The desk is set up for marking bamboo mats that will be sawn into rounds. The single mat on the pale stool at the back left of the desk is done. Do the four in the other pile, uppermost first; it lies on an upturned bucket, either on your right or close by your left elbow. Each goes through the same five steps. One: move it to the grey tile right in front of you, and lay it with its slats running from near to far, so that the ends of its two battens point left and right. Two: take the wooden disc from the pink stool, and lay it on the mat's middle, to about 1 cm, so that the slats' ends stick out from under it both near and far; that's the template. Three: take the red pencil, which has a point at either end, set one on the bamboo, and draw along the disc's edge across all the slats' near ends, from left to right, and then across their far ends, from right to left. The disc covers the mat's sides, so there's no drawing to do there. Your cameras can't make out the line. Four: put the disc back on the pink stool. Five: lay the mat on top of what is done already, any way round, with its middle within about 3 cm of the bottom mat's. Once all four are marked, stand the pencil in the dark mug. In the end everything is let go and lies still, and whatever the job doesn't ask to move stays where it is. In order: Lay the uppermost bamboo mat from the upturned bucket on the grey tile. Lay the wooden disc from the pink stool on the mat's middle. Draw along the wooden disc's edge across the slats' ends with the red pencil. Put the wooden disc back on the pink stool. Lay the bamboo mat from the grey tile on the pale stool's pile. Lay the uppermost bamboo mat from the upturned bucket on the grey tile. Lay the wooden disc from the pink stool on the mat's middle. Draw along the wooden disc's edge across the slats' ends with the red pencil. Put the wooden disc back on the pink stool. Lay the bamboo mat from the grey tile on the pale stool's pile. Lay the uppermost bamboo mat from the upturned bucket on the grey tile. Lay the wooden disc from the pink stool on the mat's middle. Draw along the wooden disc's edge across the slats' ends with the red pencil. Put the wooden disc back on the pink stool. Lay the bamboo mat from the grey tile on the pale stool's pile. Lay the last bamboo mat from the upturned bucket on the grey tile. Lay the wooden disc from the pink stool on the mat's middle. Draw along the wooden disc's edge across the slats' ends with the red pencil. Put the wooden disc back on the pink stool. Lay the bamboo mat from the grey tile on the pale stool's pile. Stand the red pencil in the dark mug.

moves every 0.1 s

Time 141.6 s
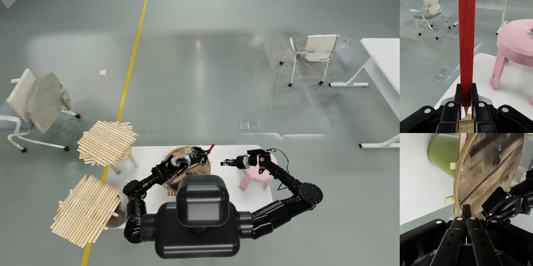C558 R531768368428567519430430485000e613709305 L513775391576539552447491584014e416755321

hold
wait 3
R491503495500501500500
R481506489
R474509482499500499500
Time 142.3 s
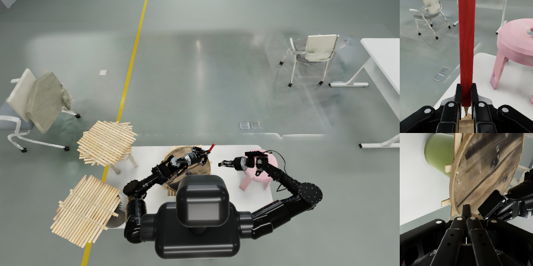C558 R527769365429567521430430486000e612709306 L514776391576539552447490584014e416754321

R471510481 Le495492504
R468510480499499499500 Le495490505
R468510481499500499500 L497498503
R467510482
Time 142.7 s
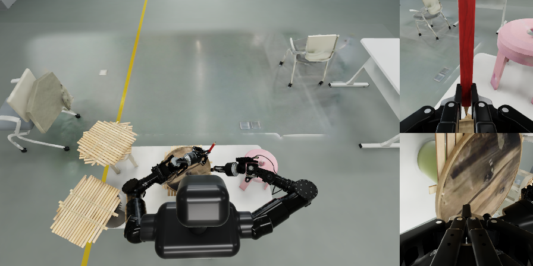C558 R515773359431569522428431487000e610712311 L514775391576539552447490584014e415753322

R466510483499499499500
R465510484 L500502500500496499490
R464509485499499499500 L500502501501492498490e500500500
R464509488 L502504498500496498490e499497502
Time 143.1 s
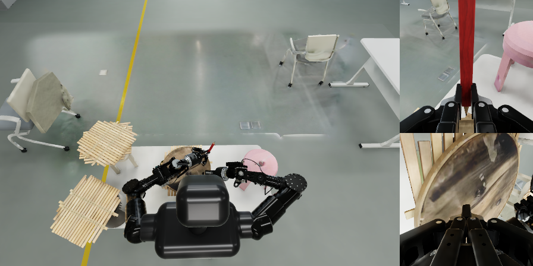C558 R505777355432570522427433489000e605717318 L513776392573537557442491581014e415753322

R464508488e473502529 L501503499
R476505491e480493521 L499501502
R481504496501499500500 L500503500
R484509498 L500503500
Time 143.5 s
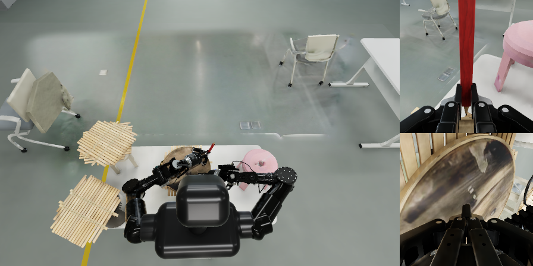C558 R494780352432570522427433489000e596717327 L513777392573537557442490581014e415752322

R484512495 L500504500e498493504
R491508496e488493511 L500503499e498492505
R497508496e492489508 L499501502
R499505502 L499501501
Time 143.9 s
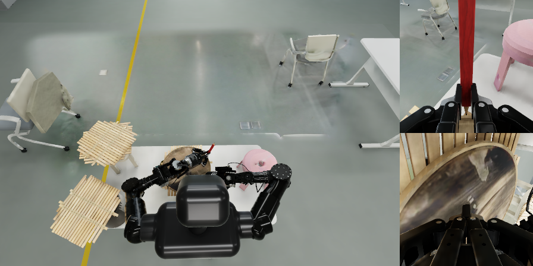C558 R491784350432571521427433489000e592717330 L514778391573537557442491581014e414751323

R500508500 L500503501
R500508499 L500503500
R500507498e496497503 L500504499
R501507498e496495503 L500505499
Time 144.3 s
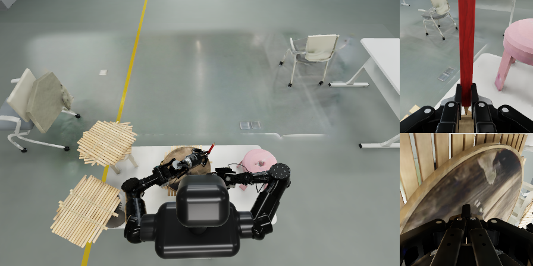C558 R492787350432571521427433489000e592717330 L513779392573537557442490581014e414751323

R500505500 L500506499
R501506500 L501505499
R501505499 L500504499
R502505498 L500504499e499496503
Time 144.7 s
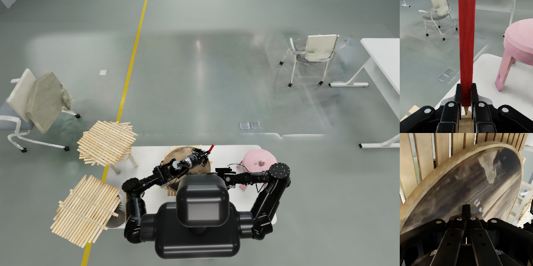C558 R492787351431569522428432488000e591716331 L514779392573536557442490581014e414752323

R502505498 L500504498
R502505498 L499504499
R502505498 L498504499
R502505498 L498504499
R502505498 L499504499
R502505498 L499504499
R502505498 L499504499
R502505498 L499504499
R503505498 L499504499
R503505498 L499504499
R503505498 L499504499
R502505498 L494503507498497501490
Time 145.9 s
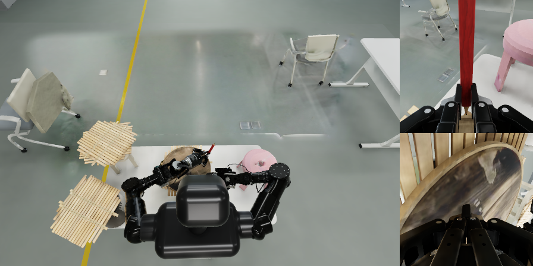C558 R491787351431569522428432488000e591716331 L514779392574536557442490581014e414751323

R502505498 L489502515496495501490
R503505498 L484502521496493501490
R503505498 L483502521497493501490
R503505498e497495502 L481502520497493501490
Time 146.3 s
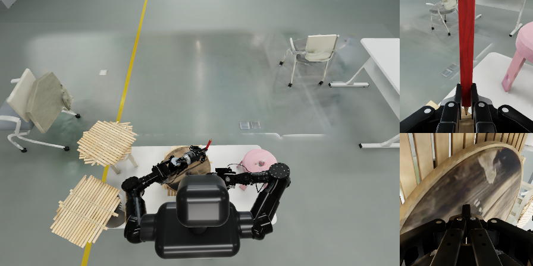C558 R491787351431569522428432488000e591716331 L509780398569539561436495576014e414750324

R502505498e497495503 L479502520497493501490
R503505498 L478502519497493500490
R503505498 L477502517497493500490
R503505498 L476502515498494500490
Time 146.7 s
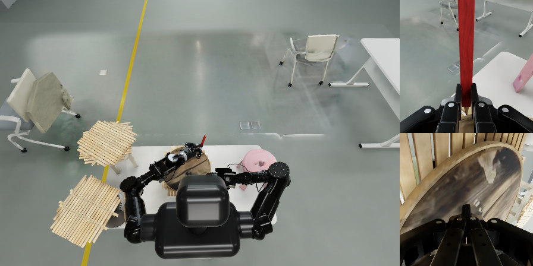C558 R491787351431569522428432488000e591715331 L501780405564541565429498571014e412749324

R503505498 L476502514498494500490e490492501
R503505498 L475502513498494499490e489492500
R503505498 L473502513498493500490
R503505498 L473502511498493499490
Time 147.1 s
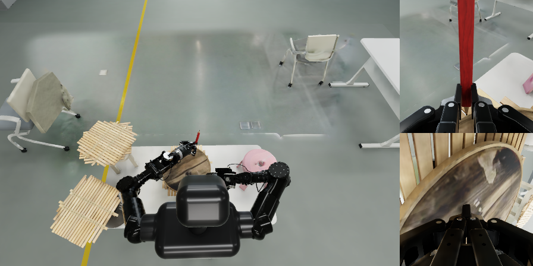C558 R491787351431569522428432488000e591715331 L492780409560542568424502565014e409747323

R503505498 L473502508498494499490
R503505498e497495502 L473502506499495499490
R503505498e497495503 L473502505499495499490
R503505498 L474502503498494498490
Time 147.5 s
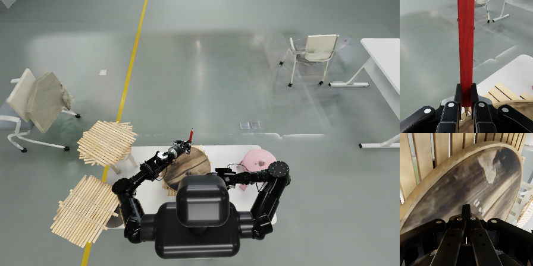C558 R491787351431569522428432488000e590714332 L482780411556542572420504560014e404747320

R503505498 L473502501498494498490
R503505498 L473502500499495498490
R503505498 L472502499499495499490
R503505498 L473502497498495499490
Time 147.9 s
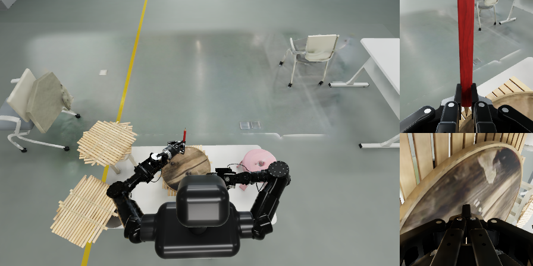C558 R491787351431569522428432488000e590714332 L472780410552542574417507555014e399746316

R503505498 L473502496498494499490
R503505498 L474502495499494498490
R503505498 L475502493499495498490
R503505498 L475502491498495498490e484493486
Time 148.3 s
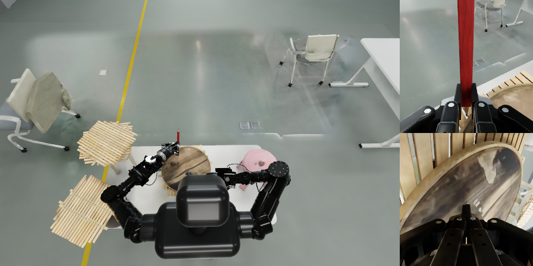C558 R491787351431569522428432488000e590714332 L464780408549541577414510550014e394746311

R503505498 L474502491498495499490
R503505498 L475502489499496499490
R503505498 L476502488499495498490
R503505498 L477502486499495498490
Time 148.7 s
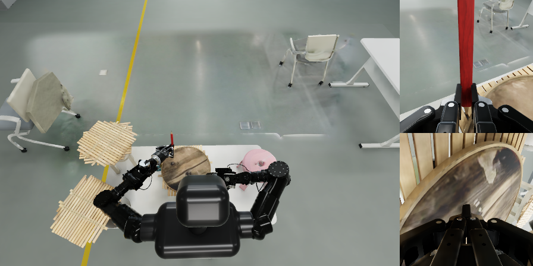C558 R491787351431569522428432488000e590714332 L455780404546541579411513544014e388744305

R503505498 L478502485499496499490
R503505498 L479502484498496498490
R503505498 L480503484498496498490
R503505498 L481502482499496498490
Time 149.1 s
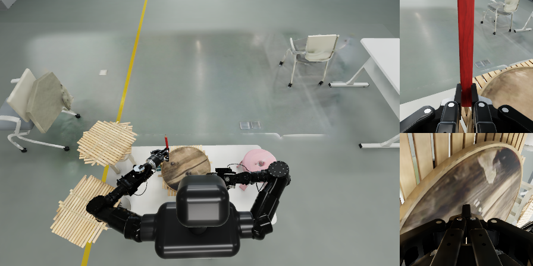C558 R491787351431569522428432488000e590713332 L447780396543541581410517540014e383741297

R503505498 L482502481499496498490
R502493499 L483503480498496498490
R501481500 L484502480498496498490
R507478504 L486496484498497499490
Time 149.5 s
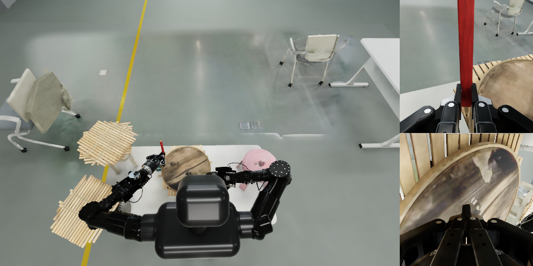C558 R492784350433571521426433489000e591711331 L441780389541541582409520535014e379737290

R514484508e512482490 L489491489
R517490509e512485489 L492487494
R512491507 L494490497500499499490
R510493505 L495490498
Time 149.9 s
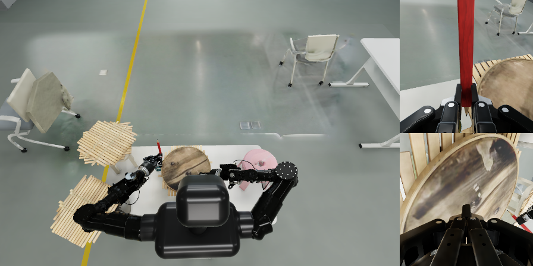C558 R498780353433571521426433489000e595706328 L438777386540542581408521534014e377733287

R509495503 L497490499
R508496504 L497490499
R507496503 L498491499
R506496504 L498491499
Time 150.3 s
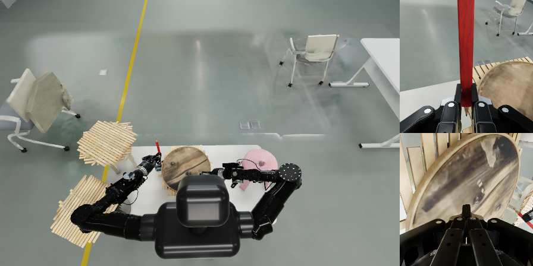C558 R501779354432571521427433489000e598705325 L437774385540542582408521534014e376730286

R506496503 L498492500
R506496503 L498492500500499499490
R504497502 L499493500
R501498502 L499496501
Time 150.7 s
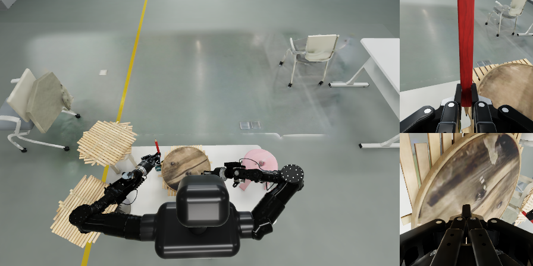C558 R503779355433571521427433489000e599704324 L437772385540542581408521534014e375729285

R500498501 L499498501
L500498501
R499498500 L500498501
R499498500 L500498501
L500498501
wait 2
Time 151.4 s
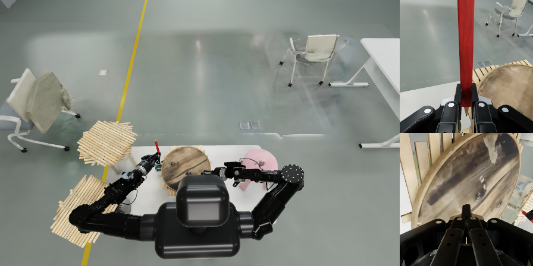C558 R503778355432571521427433489000e599704324 L436771385540542582408521534014e375728285

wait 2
R499500502500501500514 L500502500503503505490
R499500504501503501506 L499505499506506510490
R498500506501504501500 L498507499508508513490
R498502504501504502500 L497508500508509515490
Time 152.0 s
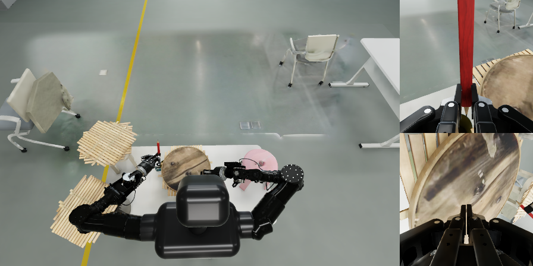C558 R503778357432569525427432491003e599704324 L436773385541541582410504543014e375728285

R498502504501504502500 L497508499508509515490
R499502502500503502505 L497507499508509515490
R498502503500503501505 L496508498508510515490
R498502504501504501505 L495508498508510515490
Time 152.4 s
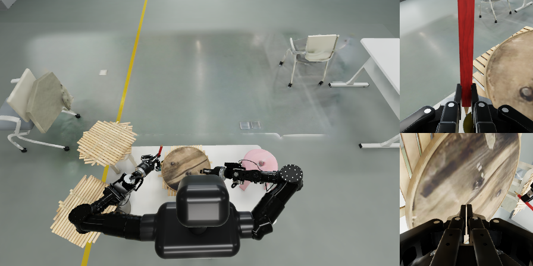C558 R502778359432567530429430493004e599706324 L435776384544540580419479555014e375727285

R498502504501504502500 L494509497508510515490
R499502503501503502500 L495508497508510515490
R499502503501503502500 L494508497507511515490
R498502503500504502500 L493508496507511514490
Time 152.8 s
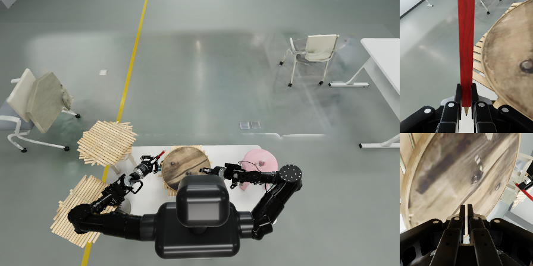C558 R502778361432564535430428495005e599707325 L434779383547541578435456563014e375725285

R498502503500504502505 L491508496507511514490
R498501503501503501505 L492509494506512515490
R499501504501503501505 L491508494505512515490
R499502504500504502500 L490508494505512514490
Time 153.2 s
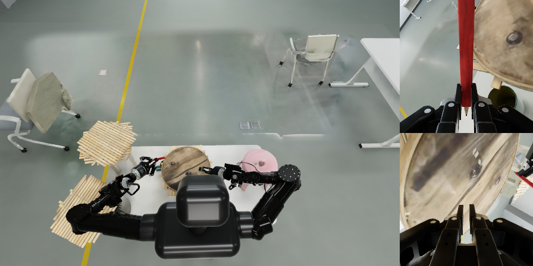C558 R501777363432562539432427497011e598708325 L432782380552545572458440568014e374723284

R499502504500504502500 L489508494506513514490
R499501503501504502500 L489508493505513514490
R499501503501504502500 L488507492504513513490
R499501503500503502500 L487506492504514513490
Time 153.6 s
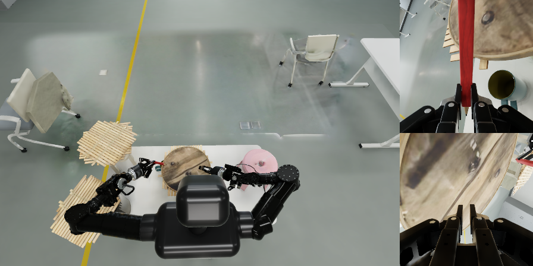C558 R501777365433560544433425500012e598710326 L429784377556550566481430569014e374720284

R499501504500503502505 L486507492504514513490
R500501505501504502505 L487507493504514513490
R500502504500504502505 L487508492503514513490
R499501503500503502500 L486508492503514513490
